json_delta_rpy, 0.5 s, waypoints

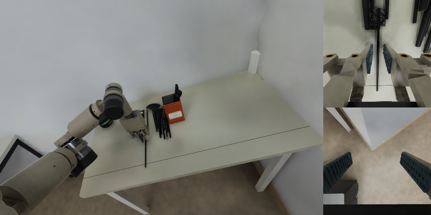R 449 -433 -203, 41 -2 -91, -1 -100 2, 76. L 527 425 25, 0 0 -100, 56 -83 0, 18. Base. Head 32 50. Camera 297 22 624, 51 49 -70, 47 -84 -25

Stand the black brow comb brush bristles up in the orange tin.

{"left": {"position": {"x": 10.4, "y": 5.8, "z": -9.4}, "rotation": {"roll": -0.1, "pitch": 0.2, "yaw": 0.1}, "grip": 0.00}, "head": {"pan": -0.1, "tilt": 0.0}}
